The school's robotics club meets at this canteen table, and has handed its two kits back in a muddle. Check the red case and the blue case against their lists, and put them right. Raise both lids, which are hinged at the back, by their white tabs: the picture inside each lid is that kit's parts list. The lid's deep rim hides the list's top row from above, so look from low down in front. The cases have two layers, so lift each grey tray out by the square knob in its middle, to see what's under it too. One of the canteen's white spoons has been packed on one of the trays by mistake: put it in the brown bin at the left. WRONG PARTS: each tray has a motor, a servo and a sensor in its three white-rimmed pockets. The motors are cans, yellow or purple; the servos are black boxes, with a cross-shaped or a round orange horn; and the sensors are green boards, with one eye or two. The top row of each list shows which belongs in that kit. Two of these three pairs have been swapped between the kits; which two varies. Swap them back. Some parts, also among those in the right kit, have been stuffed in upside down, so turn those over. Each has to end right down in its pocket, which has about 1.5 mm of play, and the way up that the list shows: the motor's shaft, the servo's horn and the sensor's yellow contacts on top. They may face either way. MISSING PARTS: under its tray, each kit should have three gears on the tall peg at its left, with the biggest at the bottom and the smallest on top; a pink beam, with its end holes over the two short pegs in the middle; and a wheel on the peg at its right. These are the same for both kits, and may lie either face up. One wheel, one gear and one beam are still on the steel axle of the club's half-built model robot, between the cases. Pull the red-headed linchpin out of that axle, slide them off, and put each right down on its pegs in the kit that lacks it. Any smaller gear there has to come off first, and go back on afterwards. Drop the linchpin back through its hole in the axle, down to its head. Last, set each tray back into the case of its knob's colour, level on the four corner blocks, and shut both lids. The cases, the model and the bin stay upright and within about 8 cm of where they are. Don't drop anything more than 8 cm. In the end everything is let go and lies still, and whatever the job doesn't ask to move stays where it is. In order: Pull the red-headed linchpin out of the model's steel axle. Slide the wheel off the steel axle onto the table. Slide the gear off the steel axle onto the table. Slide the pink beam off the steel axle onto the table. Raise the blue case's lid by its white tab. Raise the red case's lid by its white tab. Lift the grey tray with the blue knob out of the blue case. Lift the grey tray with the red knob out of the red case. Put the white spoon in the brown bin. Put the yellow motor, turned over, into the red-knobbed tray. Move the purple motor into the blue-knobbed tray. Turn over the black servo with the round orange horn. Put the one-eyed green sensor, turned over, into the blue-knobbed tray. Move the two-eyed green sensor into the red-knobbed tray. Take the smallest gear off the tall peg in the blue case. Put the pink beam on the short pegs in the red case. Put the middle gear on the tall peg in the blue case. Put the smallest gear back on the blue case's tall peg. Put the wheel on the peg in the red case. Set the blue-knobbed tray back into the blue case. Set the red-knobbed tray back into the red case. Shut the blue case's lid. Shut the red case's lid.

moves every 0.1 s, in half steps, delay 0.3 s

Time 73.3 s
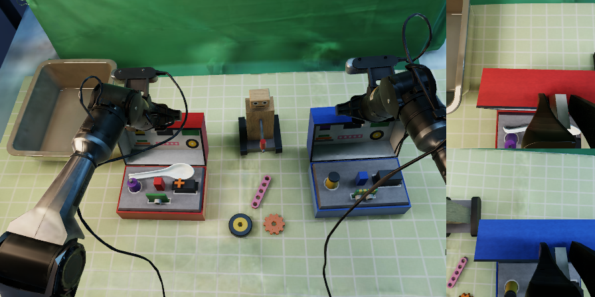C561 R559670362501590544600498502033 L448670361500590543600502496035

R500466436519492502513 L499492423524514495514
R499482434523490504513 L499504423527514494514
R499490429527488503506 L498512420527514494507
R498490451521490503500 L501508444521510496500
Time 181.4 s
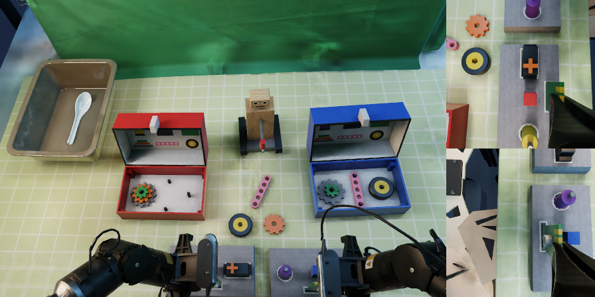C561 R532695280456590504502497600004 L476696283545589503497505400005

R495504502 L495506496
R497502503 L496504498
hold
hold
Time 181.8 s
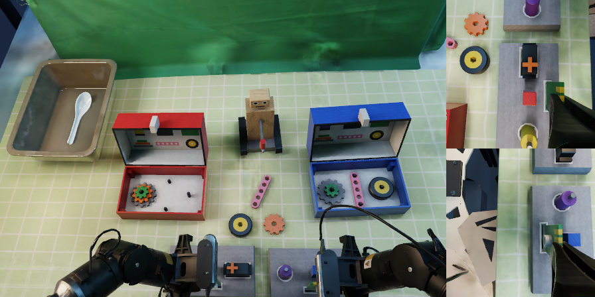C561 R531695281456590504502497600004 L475697283544590502498504400005

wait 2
R499504497 L499504497499502502497
R501506494499498497497 L500510496497502503497
R501506494 L500508496
R502506496 L501504498
R503506497497500497497 L501504498
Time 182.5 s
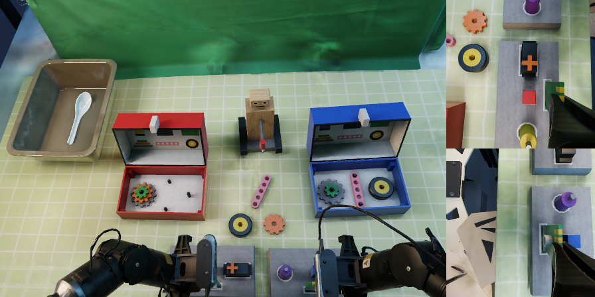C561 R531696281456590504502497600004 L475697283543590501498503400005

R505508498 L501504498499500502497
R505510498495502496497 L499506497498502504497
R505510498 L499506497
R505510498495500496497 L499506497497502503497
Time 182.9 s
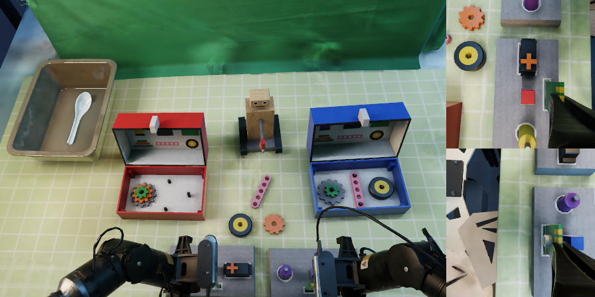C561 R530696280456590502501498600004 L475698282542591500498501400005

R505508498 L499508497
R503508497499500497497 L501508498499500502497
R503510499503502499497 L502508501503500499497
R503510499 L501508498
